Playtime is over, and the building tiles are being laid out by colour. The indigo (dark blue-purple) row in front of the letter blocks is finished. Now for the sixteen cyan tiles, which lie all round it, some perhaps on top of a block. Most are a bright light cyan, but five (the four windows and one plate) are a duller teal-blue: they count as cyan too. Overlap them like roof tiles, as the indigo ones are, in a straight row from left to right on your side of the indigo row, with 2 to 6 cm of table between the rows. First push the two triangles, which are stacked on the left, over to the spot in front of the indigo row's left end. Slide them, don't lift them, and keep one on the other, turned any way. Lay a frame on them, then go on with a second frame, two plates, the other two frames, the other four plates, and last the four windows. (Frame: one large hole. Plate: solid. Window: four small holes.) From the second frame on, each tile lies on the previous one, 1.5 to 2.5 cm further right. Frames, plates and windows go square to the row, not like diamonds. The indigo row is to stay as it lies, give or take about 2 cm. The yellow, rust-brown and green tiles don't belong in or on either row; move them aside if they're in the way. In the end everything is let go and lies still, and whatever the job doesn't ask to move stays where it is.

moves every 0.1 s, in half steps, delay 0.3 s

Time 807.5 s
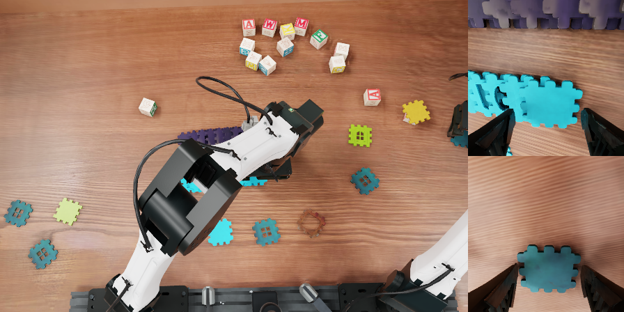C573 R628726328500600500597500478052 L506721307475597494596525507068

R496504495 L501496503
R500486500501500498507 L506480506505500496506
R503470507507500497500 L508464510508500491506
R499442502507500497500 L503438502508500491500
R498414496507500497500 L497412493508500491500
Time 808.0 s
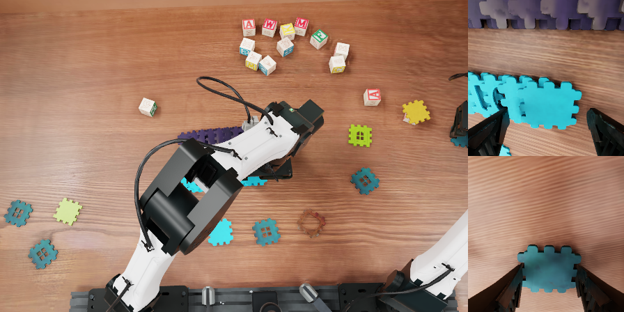C573 R628726328500600500597500478052 L506721307475597494597525507071

R487392495508500495500 L486400480507500488500
R484376504513498494500 L481404470509500485500
R465388504515496495500 L464430448504498486500
R450408502514494497500 L448458427499498490500
R426434500510492499500 L445480420497498489500
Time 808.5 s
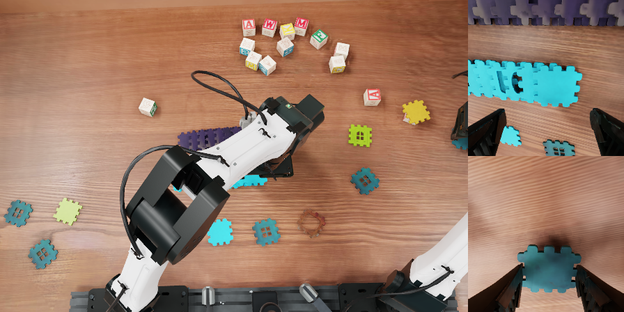C573 R625718324499600498597501477052 L505709306480598498598520508074

R412454496508492502500 L445488420497500489500
R410464495507492504500 L447490421498500487500
R412466496509494505500 L447492421498500487500
R413464497511494504500 L450494421498500487505
R414464500514494504500 L450498421498498487505
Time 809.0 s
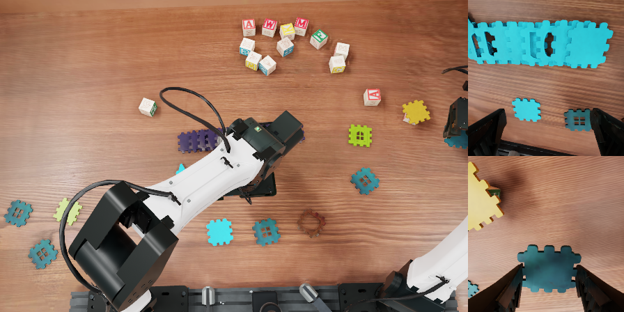C573 R612711321498600498598502482052 L494704291486599497599515509074

R413464501513494505500 L449506422499498486500
R413466501511494504500 L449514422498498487500
R414468500511496504500 L450526424497500489500
R412470499512496507500 L453536427498500492500
R412470499512496507500 L465528449
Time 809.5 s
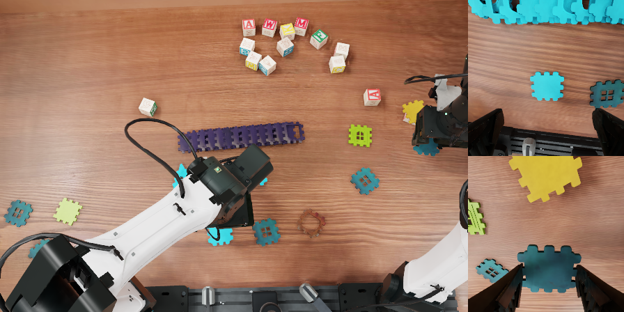C573 R596710318495600497599505487052 L485704278493600497599507509079

R412470499512496507500 L479516469
R410470498512496507500 L491508488
R410472498511496509500 L491506488
R410472498511496509500 L491506488
R410474498509496508500 L491506488
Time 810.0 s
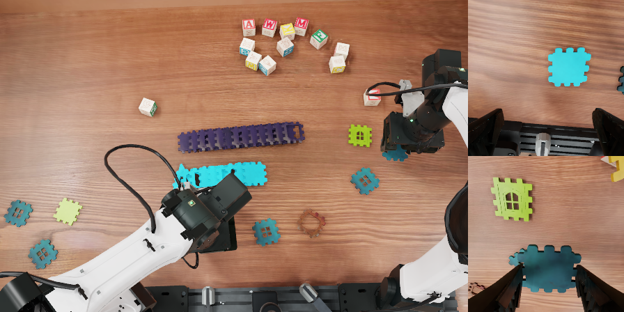C573 R577709314492600497599508492052 L479708269497600497600503509079

R409472497509496508500 L493504491
R409472497511498509500 L496502495
R410474495510498511500
R411474493510498511500
R409474492509498512500
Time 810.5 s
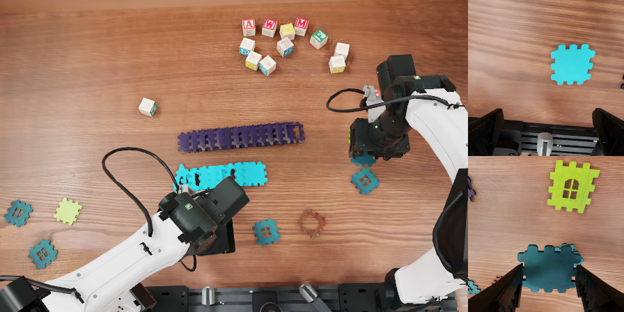C573 R559709312489599496599511498052 L479708268497600496600503509079

R409472492509496512500
R408472494509496512500
R406474493507496511500
R406480493507498511500
R407486496507498511500
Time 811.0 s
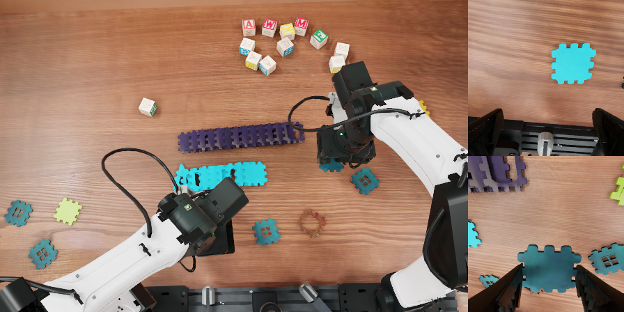C573 R544709309486599496599514502052 L478708268497600496600503509079

R415494498507500511500
R427502498504500509500
R439506496500500507500
R459502499501500505500
R463500503503500507500
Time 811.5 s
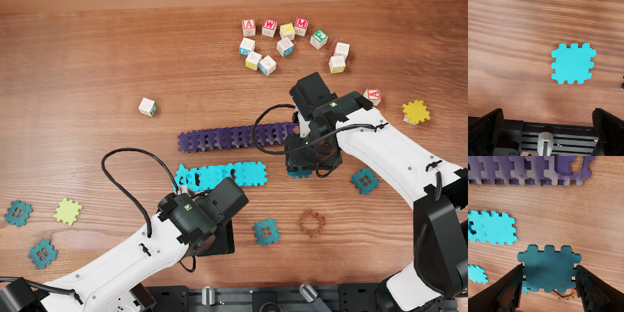C573 R527710306482598498598518507052 L478708268497600496600503509079

R466500505503500507500
R467504501
R468502499
R469500500
R471498501
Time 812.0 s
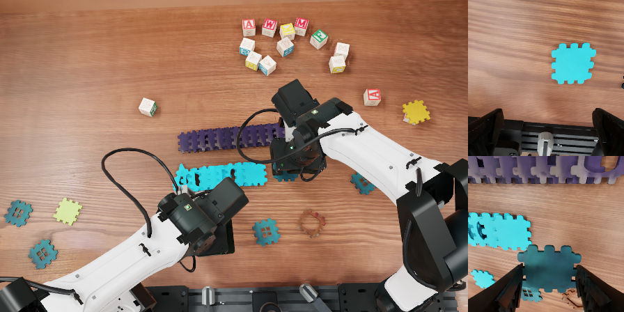C573 R521713305481598498598519506052 L478708268497600496600503509079

R472500500
R474500501
R478496501
R483494501
R486492503
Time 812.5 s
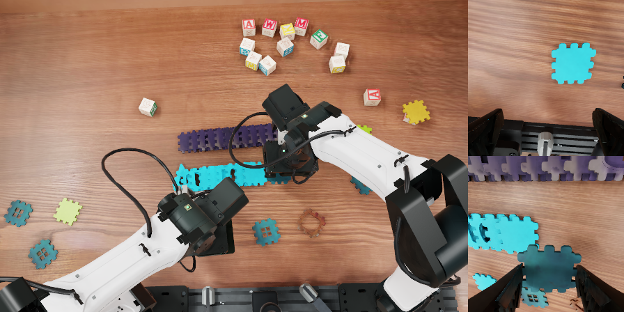C573 R517715305480598498598520506052 L478708268497600496600503509079

R486492503
R486492503
R486492503
R489492503
R491492504
R492492505
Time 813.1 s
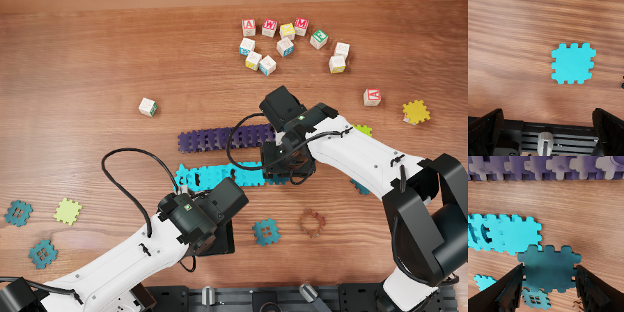C573 R516715304480598498598520506052 L478708268497600496600503509079

R494492506
R494492506
R496492507
R496494507
R497494505
R498496503
hold
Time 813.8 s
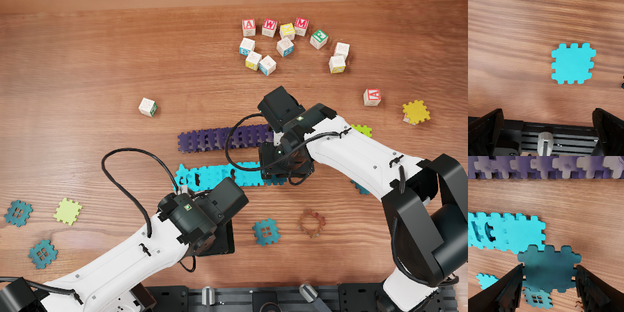C573 R515715304479598497598521507052 L478708268497600496600503509079

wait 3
R490510505 L513524513500498500500
R483520509 L523544523
R480528509 L522554522495496504500
R490528501 L507540509494496506500
R494528499 L506534506495496504500
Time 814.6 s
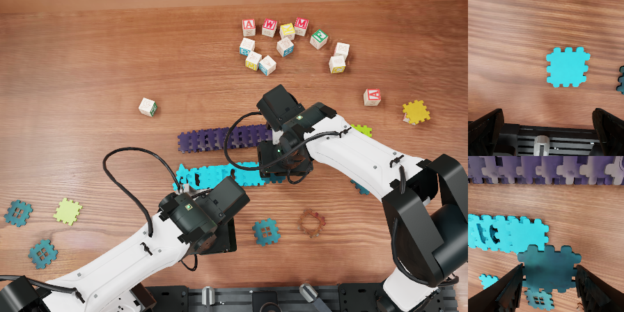C573 R513715306477597500597522508052 L482711271500600499600500509079

R493526503 L508532507
R493528503 L506536506495498504500
R497528501 L503530502495498504500
R498522499 L502522501
R501520498 L500520500
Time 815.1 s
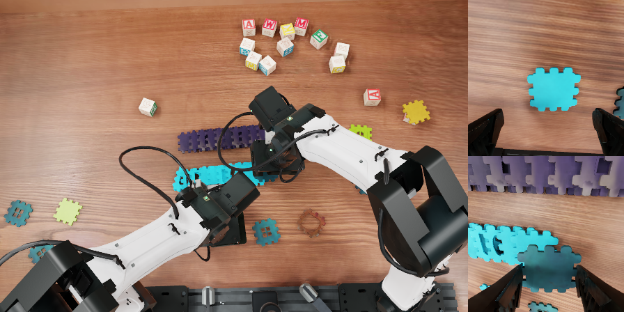C573 R511719307478597499597522508052 L485718273499600498599501510079

R501518498 L502522501
R502520497 L500524500
R503518495 L498520499
R505516496 L498518496
R506516494 L498516499
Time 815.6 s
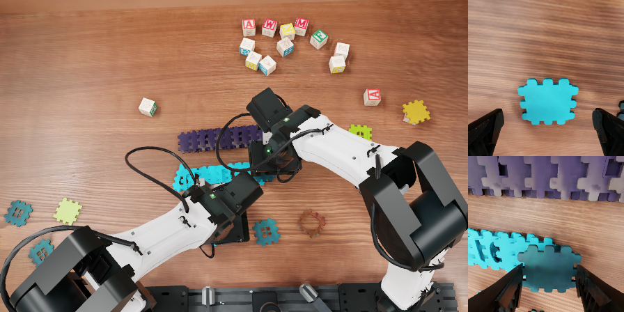C573 R510721308477597500597523508052 L486721275499600497599501510079

R506514494 L498514496
R506514494 L498512496
R506514494 L496510495
R506512494 L496508495
R505508496 L496508495
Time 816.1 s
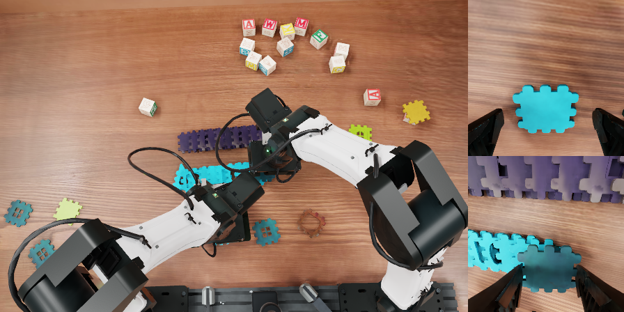C573 R510721308477597499597523508052 L486723275499600497599502510079

R505506496 L498508496
R504504498 L498506496
R504504498 L498504499
R504504498 L498504499
R504504498 L498504499
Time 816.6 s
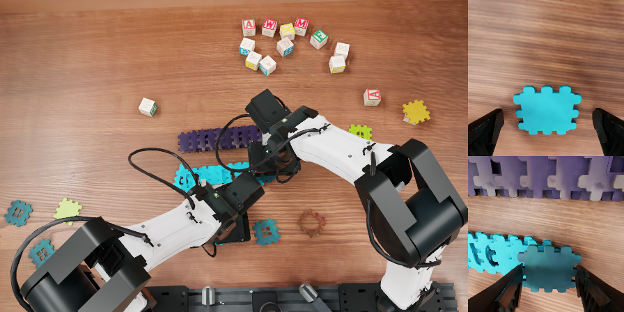C573 R510722307478598499597522507052 L486723275498600497599502511079

R504502498 L498504499
R502502497 L498504499
R502502497 L498504499
R502502497 L498504499
R502502497 L498504499
R502502497 L498504499
L498504499
L498504499
L498504499
R500500500500500500519 L498504499499498502469
R500500500500500500519 L498504499499498502469
R500500500500500500510 L497504498499500502484
L497504498
L497504498
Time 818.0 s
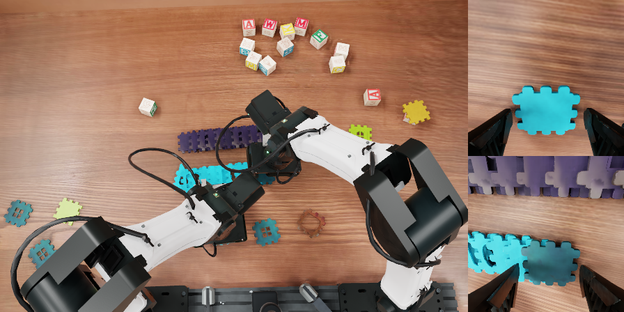C573 R510723307478598498597522507065 L486723275498600497599502511058

L497504498
R497482505505500503506 L497504498499500502506
R494466510510500506506 L497504498
R500440504510500506500 L497504498
R506414501510498506500 L497504498
R522400499510494503500 L506488506505500496500
R532404501511488502500 L513472513511500490500
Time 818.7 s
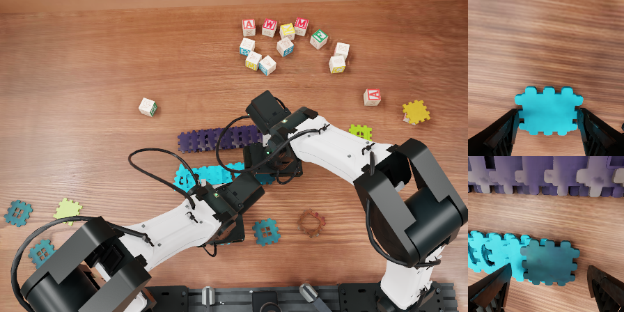C573 R510723307478598498597522507075 L486723275498600497599502511052

R546422504514482499500 L504448505511500490500
R561434511517478499500 L495424497510500492500
R574452509516474496500 L493412496507502497500
R584470497511472493500 L504408505507502500500
R587482491510470492500 L534414537509502501500
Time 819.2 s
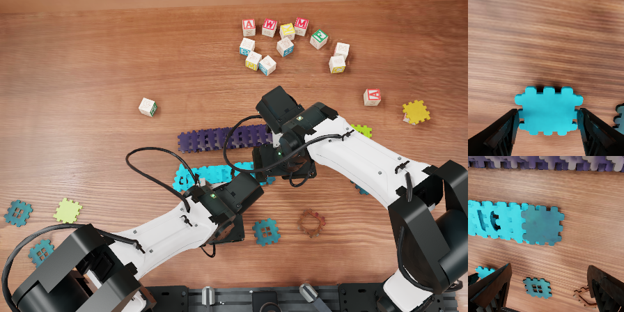C573 R517709303480598498597520513075 L485718273499600498599501511052

R588482490510468492500 L554424558510502499500
R587480491510468492500 L566448570510504503500
R587480491511468490500 L564470569507504509500
R585482490511468490500 L563482570505504510500
R586484489509466489500 L564484571505504510500
